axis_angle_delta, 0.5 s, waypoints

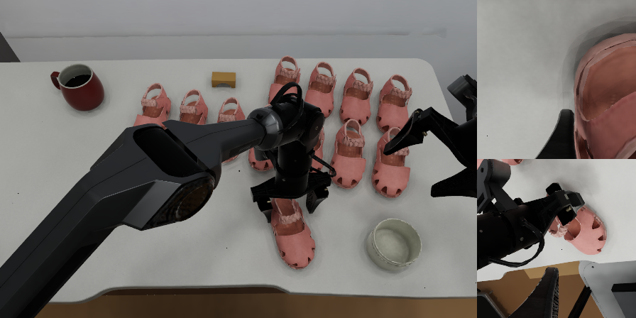R 264 -249 224, 7 49 -87, -47 -75 -46, 96. L 279 -81 41, -25 -4 -97, 20 -98 -1, 78. Camera -8 24 712, 52 -1 -86, -3 -100 0

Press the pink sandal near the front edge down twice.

right position: 0.6 -0.6 0.2; rotation: -0.60 -0.80 -0.04 2.4; gripper: 9.7
left position: 0.0 0.0 0.0; gripper: 7.8
